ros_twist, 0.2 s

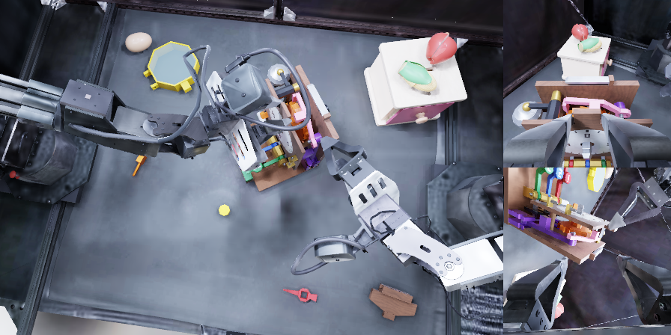R 24 -122 228, 69 55 -48, 18 51 84, 67. L 86 -31 220, 46 -75 -47, -85 -52 0, 28. Camera -128 -18 718, 23 4 -97, 13 -99 -1

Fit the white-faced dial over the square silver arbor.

right_twist: {linear: {x: 0.000, y: 0.000, z: 0.000}, angular: {x: 0.00, y: 0.00, z: 0.00}}
right_gripper: {position: 0.067}
left_twist: {linear: {x: 0.001, y: -0.009, z: 0.003}, angular: {x: 0.00, y: 0.00, z: 0.00}}
left_gripper: {position: 0.015}
